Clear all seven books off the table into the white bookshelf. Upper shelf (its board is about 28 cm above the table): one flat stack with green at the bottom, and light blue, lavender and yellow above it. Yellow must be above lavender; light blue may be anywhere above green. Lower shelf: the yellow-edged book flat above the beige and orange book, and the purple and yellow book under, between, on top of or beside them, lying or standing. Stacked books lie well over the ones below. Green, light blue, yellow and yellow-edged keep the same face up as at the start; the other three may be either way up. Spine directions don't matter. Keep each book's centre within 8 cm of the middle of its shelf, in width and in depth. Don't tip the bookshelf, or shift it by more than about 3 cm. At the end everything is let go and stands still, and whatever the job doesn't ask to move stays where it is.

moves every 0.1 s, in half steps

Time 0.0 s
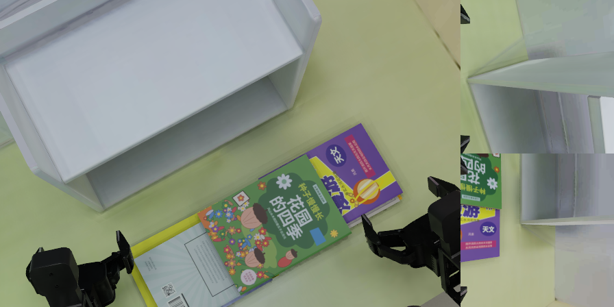C578 R562735280461560570588500548108e616670168 L447737265484560578598499521107e480689142

R491508501499500504460 L519508500501496496460
R480518502498500506460 L540516498504494495460
R465528504497502510463e516520530 L573530495505492489463e520488483
R457534504494502513483e521524540 L588538493504488487482e518486481
R451544504493498515494 L605546490505488485494
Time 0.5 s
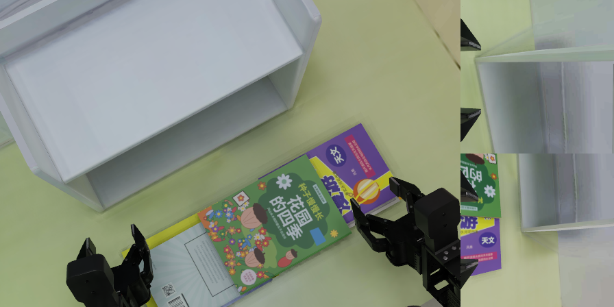C578 R556741281458559569588508547063e618674173 L460742265481558579595492529063e485688140

R446546506495500517500 L617548494507486483500
R443548508493502517500e494536542 L622552491505484483500e540490498
R443546508492502519500e502534549 L622550491506486481500e520496502
R450542508495498515500 L611546492505490485500
R455540505496500513500 L598542492504490487500
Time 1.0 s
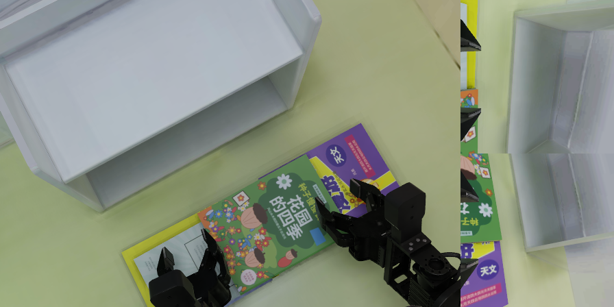C578 R543753283450556566586523546063e615682182 L487753263477555580588477541062e495686140

R463530503497502511500e500520535 L578530497503492489500e497512516
R470522503496500507500e514516538 L561524498503494490500e491514516
R480516502497498503500 L539514502504496495500
R485508502 L529510501
R494504500e510502516 L514504502e483508507
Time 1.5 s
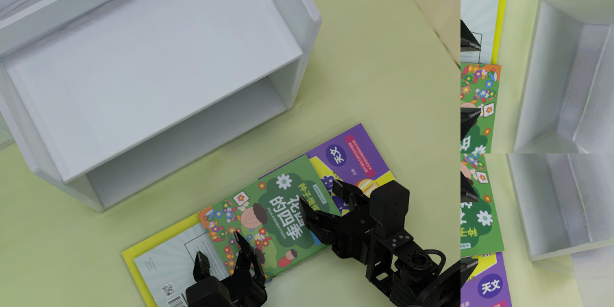C578 R538757283448555565585528544063e615685187 L498757263477555580585471544062e495688143

R496500501e512500514 L504500501e478508504
hold
hold
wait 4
R506512502 L510524503
R511524503499498502500 L519548506500498500500
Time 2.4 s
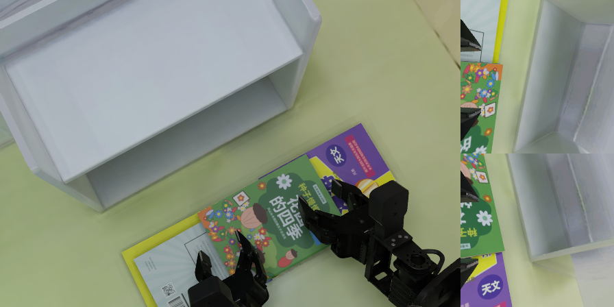C578 R538758283447555565585529545063e616685189 L500760263476555580585471545062e492689145

R510528503 L518546503
R507526504e509506524 L510532503e469520526
R503518503e512504522 L502518501e456518520
R500512500 L503512503
R496504499 L507504504
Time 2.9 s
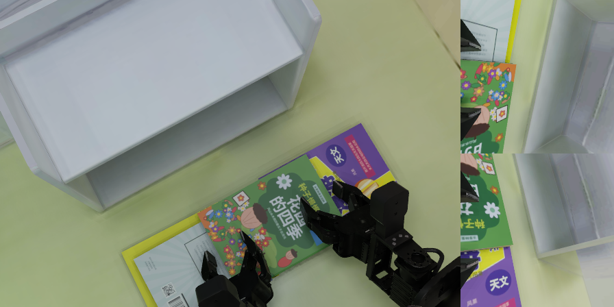C578 R539763284447555564584529545063e617686192 L501766264476555580584471545062e489693150

R494502498 L506502502e471510512
R493500496 L510502503e466512517
R491500495e509500511 L513502506
R484500491e507500511 L523502507
R477500485 L525502508e487510523
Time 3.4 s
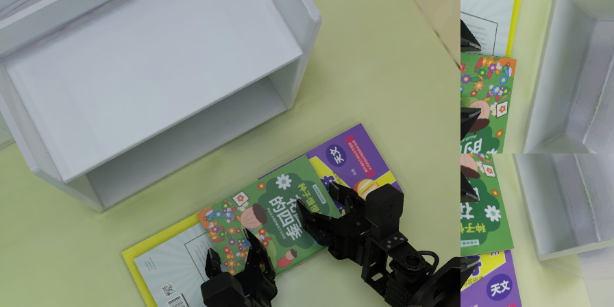C578 R538763283448555565585529544063e618687194 L503766265475555580584472546063e485694153

R478494483 L527498508e478512525
R475490480 L533492508
R473482479 L531484507501506496500
R472478477499496504500e512494502 L530474505501504496500e479504508
R473480477498494506500e513494504 L529468507503504497500e472504510
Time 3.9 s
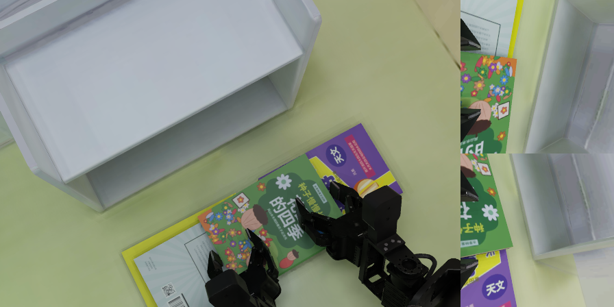C578 R537761283450555567586526543064e619686194 L503766264473557578583473549064e480696156

R475486478496494505500 L529464513505508497500
R475488480496494505500 L528466513506506495500
R477492478494494505500 L528468513506506495500
R478494477494494505500 L530470511506506495500e484502510
R478494477496496505500 L531470509504506495500e480504511
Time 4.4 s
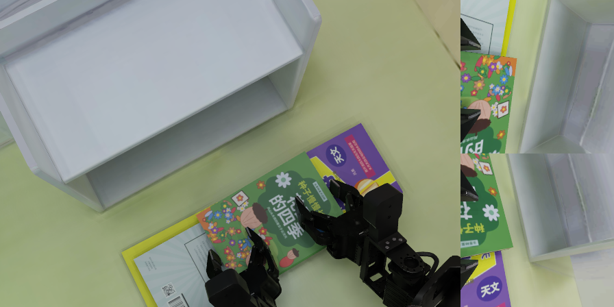C578 R537758284449555567586526544065e620685194 L503762264472556578584474548065e475696156

R478492477496496505500 L530470511506506495500
R478494477496494505500 L530474511506506495500
R476496476496494505500 L528480511506506495500
R476498476494494505500 L528484511504506495500
R475498478494494505500 L528484511504506495500
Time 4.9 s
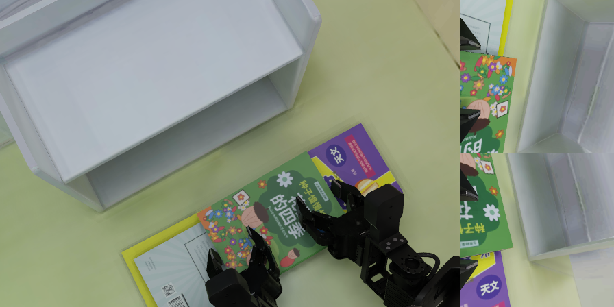C578 R537758284450555567586526543065e621685194 L503760265473556578584474548065e473696157

R475498478496494505500 L528484511506506495500
R475498478496494505500 L528484511506506495507
R475498478496494505500 L528486511506506495500
R476500476496494505500 L528486511504506495500
R476500476496494505500 L528486511504506495500
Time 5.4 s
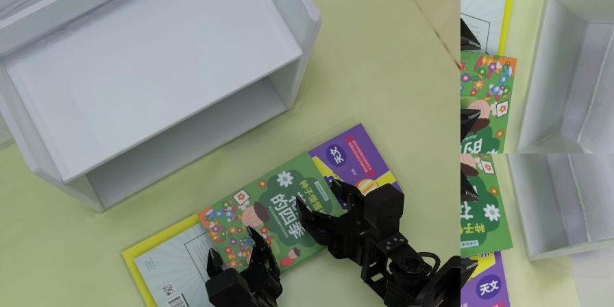C578 R538758284450555567586526544065e621685194 L503760265473556578584474548065e472696157

R469480478496494505500 L522466511504508495500
R462458480494492506500 L515446513506510494500
R453430484496492507500 L508418515507512492500
R450414487496490507507 L504402516507516492500
R443396489495488509500 L497382518507516490500
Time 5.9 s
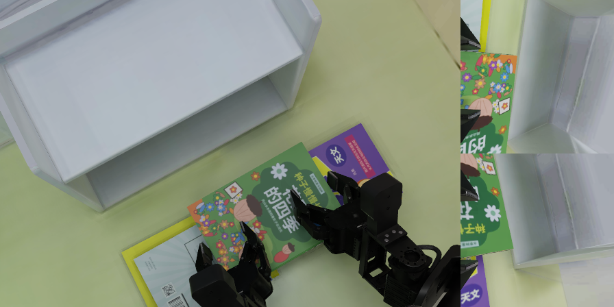C578 R534747285449555566586526545065e623684195 L500748266478556580586473543065e464694154

R441386488495488509500 L494372519507518490500
R438378491497488511500 L492366520510518488500
R438380490497488511500 L490368520510518488500
R438378490495488509500e469524518 L490370518507518490500
R436376489495486511500e453534525 L488368517507518490500e450478506
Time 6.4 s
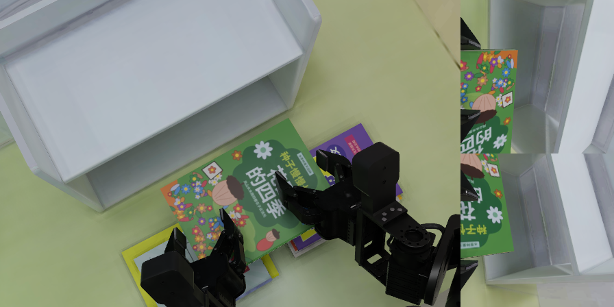C578 R525718288447557563584526548066e620687202 L492718269491556582589467532066e444687155

R435372495498486514500 L485368521507518490500e453478511
R433374494498486512500 L483370520507518490500
R424388515498488512500 L475386542509512492500
R416398537498490512500e400538616 L467400561507506496500
R411434559499492510500e424518627 L460436584506496500500
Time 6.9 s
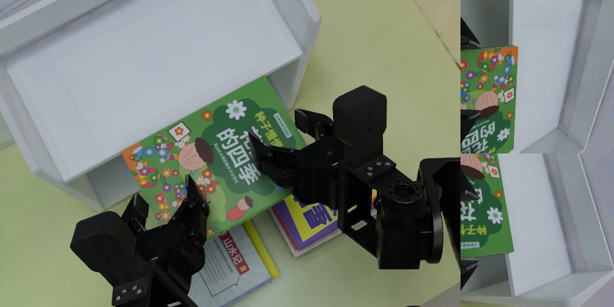C578 R516696295445557561583529548066e602697217 L483696276498556583590464526066e434683163

R409464571501492509500 L457466600506488502500
R413492572500494506500 L462494603501486502500
R415498572501496504500e457486592 L464502604501486502500
R421502566499496504500e471480587 L471506596499486502500e542526582
R428502558499496502500 L480506588499488502500e544520574
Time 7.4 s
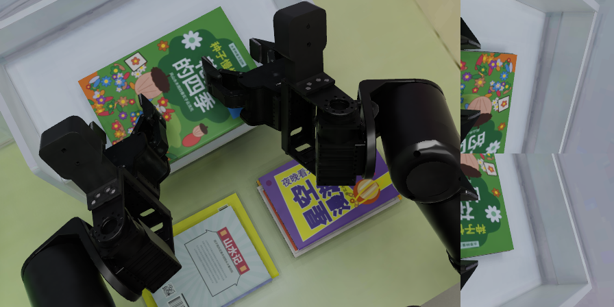C578 R501694319447555564585528545066e591695241 L468694300480555581586470541066e439689184

R437502543 L486504573500492500500
R441502530499494504500e484480552 L490506560500494500500
R453510511499494504500e504482541 L504514541
R463518497499492502500 L515522526501502496500
R469520484497492503500 L521520513502504494500
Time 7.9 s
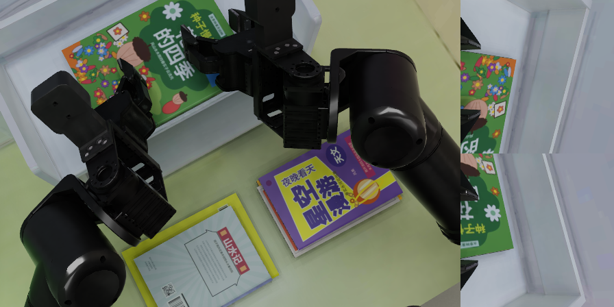C578 R494698331449555566586527543066e589691252 L460698313471555578583473549066e443690194

R475516480497492503500 L527514506502506494500
R479510479497492503500e519492512 L524510503501506496500
R483510480497492503500e524490516 L523508501501508496500
R488504486499492502500 L515504498502508494500
R493502489499492504500 L506502495502506494500
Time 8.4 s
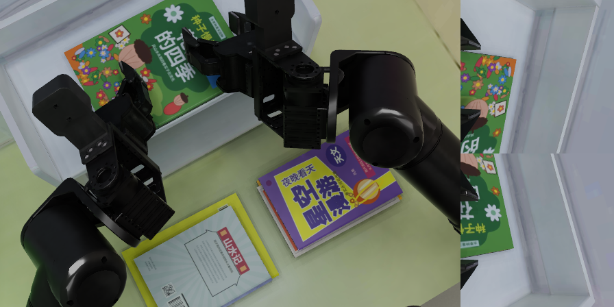C578 R494701331448555566585527544065e593690254 L460701313473555579583472548065e443691193

R498500493499494504500 L498500493
R504498499 L492502491
R508490502e517490513 L492494493e500502492
R511484505e516488515 L489488495e501502496
R507486504 L494488498
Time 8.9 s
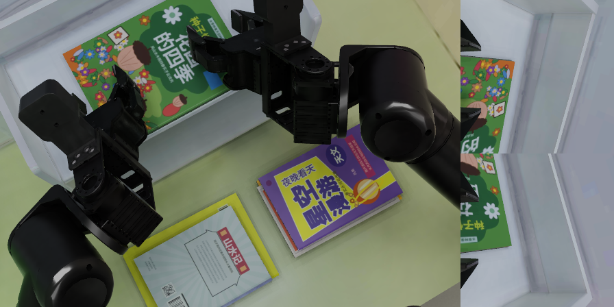C578 R496699332446555564584529546063e596688256 L459699311475555580584470546062e442690191

R500492500 L496496499500500500514
hold
L498500499499500502496
L500500500500500500488
L500500500500500500490
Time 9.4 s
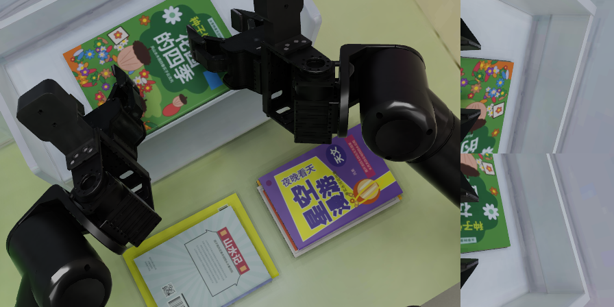C578 R496699332446555564584529546063e596688256 L458699311475555580584471546065e442690191

hold
hold
hold
R505486491 L505486491
R510472482 L510472482
R525476458 L524472457
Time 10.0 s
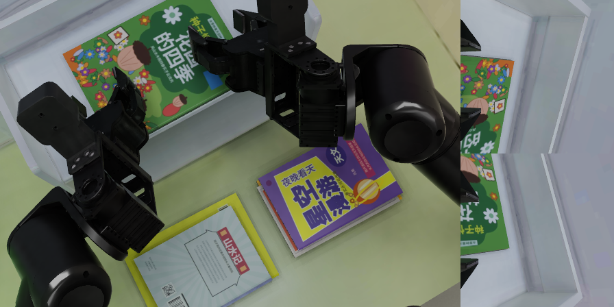C578 R496695330446555564584529546063e596688256 L459696309475555580584471546062e442690190

R539488434 L535482433
R550500411 L552494411
R556504398 L558500399e531516418
R555514394 L559512395e537514405
R552524392 L557522394
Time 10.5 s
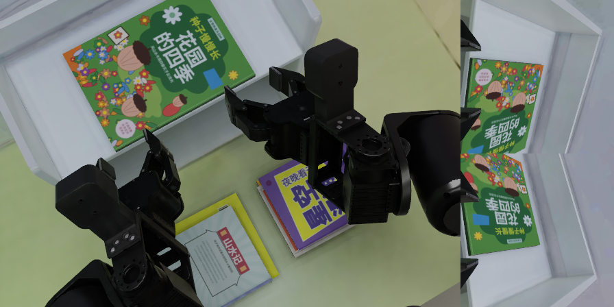C578 R509694306446554565584529546063e611690240 L471694286474554580584471547062e447692171

R535554400 L544552403
R520578408 L531576411
R503604415494498498500 L515600423
R493610427494498498500e513498416 L508610433e515466408
R489618432494498498500e502500423 L500618439e521470425
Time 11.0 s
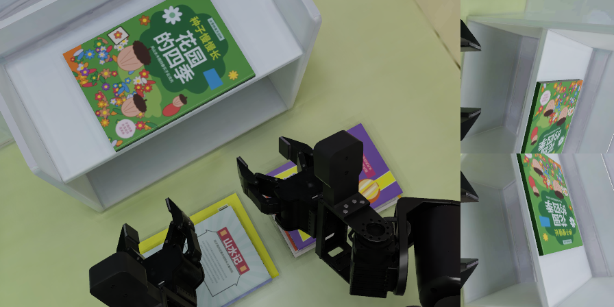C578 R512713288446553565584528547063e621690220 L476713268475553581584470545062e449686147

R487616431 L498618439
R489618432 L495616440
R487614433 L497616441
R487614433 L495614442
R487612433 L497612443
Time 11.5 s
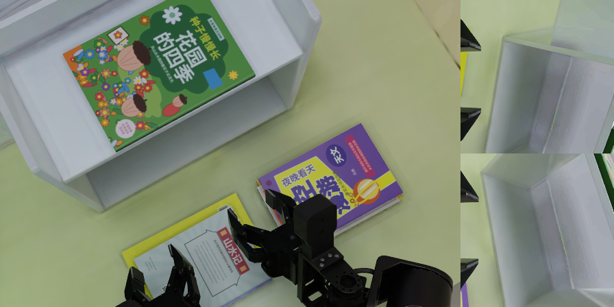C578 R509737276446553565584529546063e618690208 L474738256475554581584470546062e453681137

R489604440 L497602449e541502481
R491592447e465508462 L498590453e543506488
R491570460e471506470 L494570465
R496556465 L494556471
R496536478 L497534482
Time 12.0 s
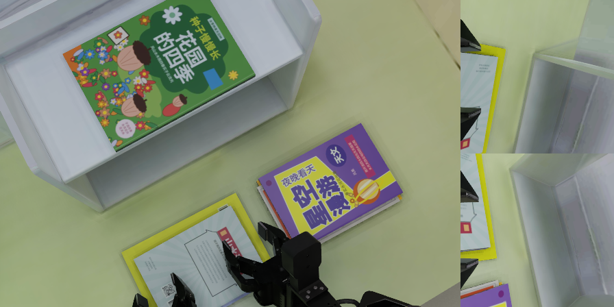C578 R507758265446555564584529546063e611692201 L474759246475555580584471546062e461682135

R495526482 L499524489
R497512489 L501510496
R498504493 L501504498
R499500498
R499500496
R499500496
hold
R499500496
R499500496
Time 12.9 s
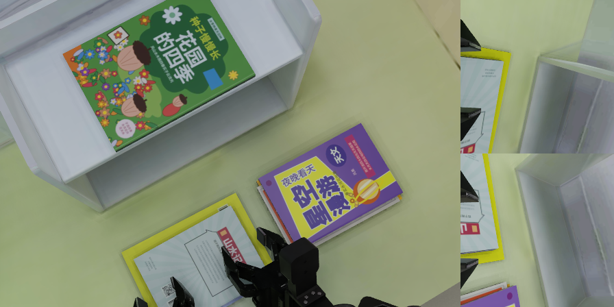C578 R507761263446555564584529546063e610692200 L473761245475555580584471546062e462683135

hold
hold
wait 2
R498524499 L503524503
R499548498500502500500 L505548506
R499546498 L501546502
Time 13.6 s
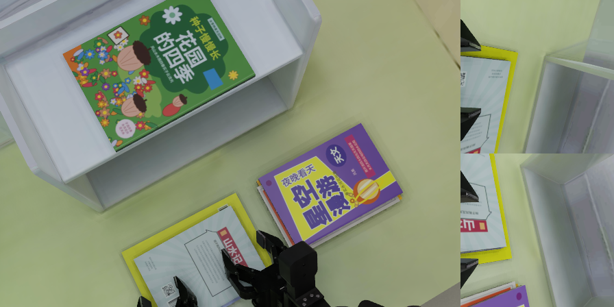C578 R507766263446555564584529546063e607693200 L474766245475555580584470546062e464685137

R498532501 L498530501
R499516504e494506519 L498516501
R499510504e499506523 L499510502
R497504503 L501506502
R496504501 L504504501
